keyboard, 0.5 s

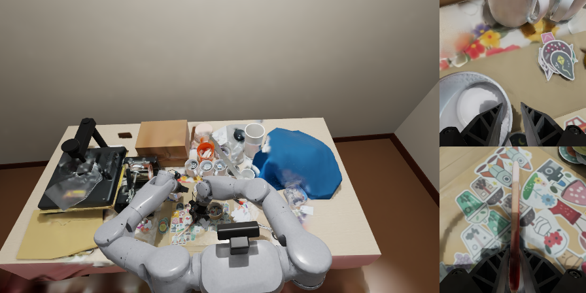R -172 1202 436, -36 87 -35, -70 0 72, 10. L -257 1144 589, 10 94 33, 96 -1 -27, 19. Camera 1214, -2 79 62, 100 3 0

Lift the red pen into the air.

R> x10 L> r1 w1 x19
